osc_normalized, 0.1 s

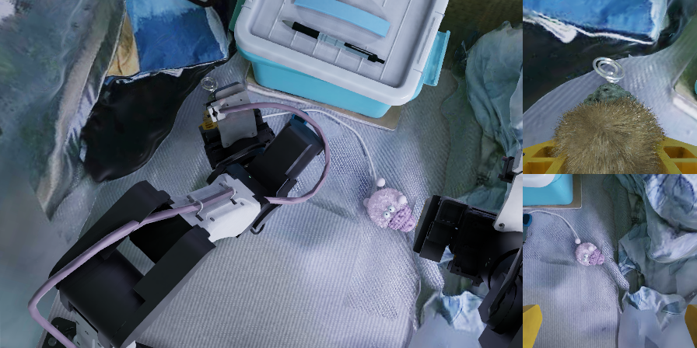R 270 -215 308, 45 0 -89, -1 -100 0, 94. L 389 124 24, 63 54 -56, 65 -76 -2, 36. Camera 114 -18 954, 22 7 -97, 30 -96 0

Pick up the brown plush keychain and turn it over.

[0.000, 0.000, 0.000, 0.000, 0.000, 0.000, -1.00, -0.002, 0.004, -0.008, 0.000, 0.011, 0.000, 0.39]
